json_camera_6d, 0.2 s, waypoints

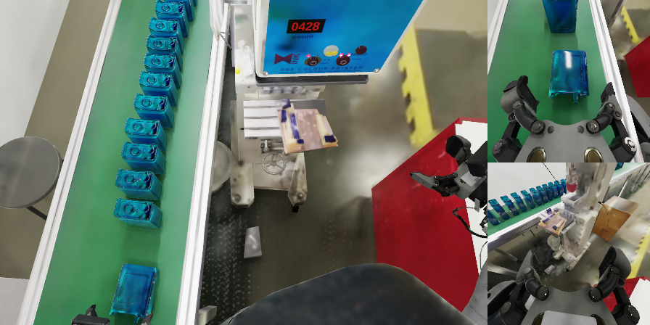R 411 -18 728, -63 -60 50, 76 -61 22, 121. L -282 346 770, 10 -61 79, 99 10 -4, 121. Camera 920, 0 -37 -93
{"right": {"position": [0.411, -0.018, 0.728], "rotation": [-0.166, -0.518, -0.839, 0.762, -0.608, 0.224], "gripper": 0.121}, "left": {"position": [-0.282, 0.346, 0.770], "rotation": [0.054, -0.785, -0.617, 0.994, 0.103, -0.044], "gripper": 0.121}}

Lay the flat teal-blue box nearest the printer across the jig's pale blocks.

{"right": {"position": [0.403, -0.023, 0.728], "rotation": [-0.207, -0.497, -0.843, 0.759, -0.626, 0.182], "gripper": 0.121}, "left": {"position": [-0.281, 0.351, 0.786], "rotation": [0.072, -0.779, -0.622, 0.989, 0.135, -0.054], "gripper": 0.121}}
